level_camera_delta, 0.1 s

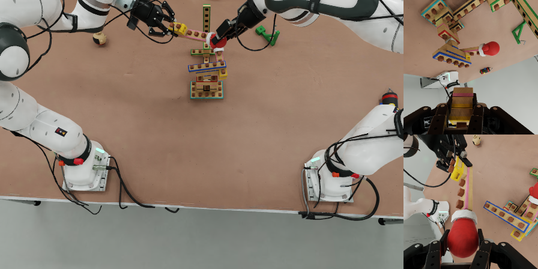R 54 738 628, -68 73 -12, 58 63 53, 50. L -99 792 723, 84 48 -25, 42 -28 86, 32. Camera 1138, -1 93 36, 100 1 0

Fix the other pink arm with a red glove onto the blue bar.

R496500501501501500460 L500500500500500500468
